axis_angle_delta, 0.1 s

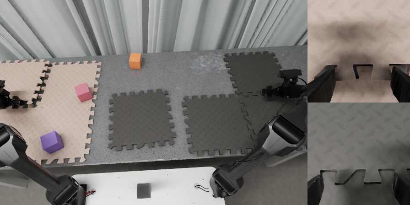R 377 -637 49, 60 -2 -80, -2 -100 1, 87. L 404 614 55, 49 0 -87, -3 -100 -2, 73. Camera -104 -34 795, 52 -2 -85, -7 -100 -2

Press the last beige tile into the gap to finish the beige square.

right position: 0.0 0.0 0.0; gripper: 8.8
left position: 0.1 -0.1 -1.7; rotation: -0.98 0.11 -0.15 1.2; gripper: 6.9
